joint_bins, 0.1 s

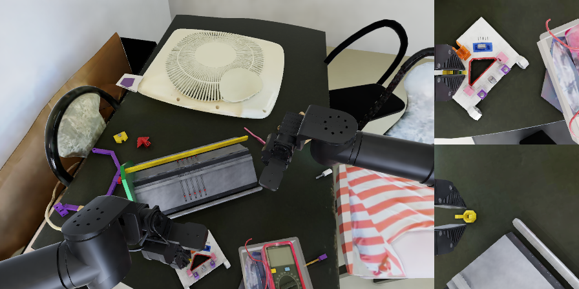R joints -81 -42 93 -96 23 4 83, 523 -159 58, 22 -15 -96, 56 83 0, 24. L joints -78 67 -95 -140 12 49 -63, 281 147 41, -9 -22 -97, -93 37 0, 5. Camera 142 78 750, 57 -8 -82, -13 -99 0

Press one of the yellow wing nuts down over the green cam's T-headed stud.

128 128 128 128 128 128 128 57 128 128 128 128 128 128 128 43
